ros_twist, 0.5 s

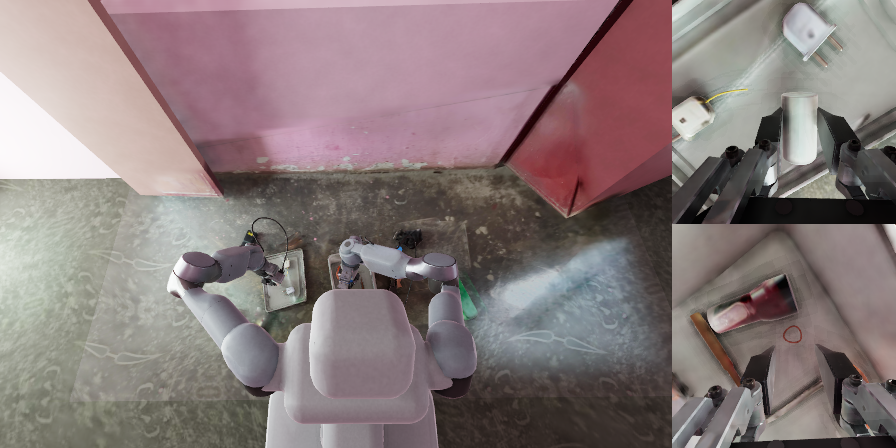R 361 2 51, -17 6 -98, 33 94 0, 32. L 378 322 44, -7 -18 -98, -91 41 0, 25. Camera -27 28 1550, 42 1 -91, -1 -100 -2

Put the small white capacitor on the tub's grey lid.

right_twist: {linear: {x: 0.000, y: 0.000, z: 0.000}, angular: {x: 0.00, y: 0.00, z: 0.00}}
right_gripper: {position: 0.031}
left_twist: {linear: {x: -0.003, y: -0.002, z: -0.028}, angular: {x: 0.00, y: 0.01, z: 0.00}}
left_gripper: {position: 0.000}
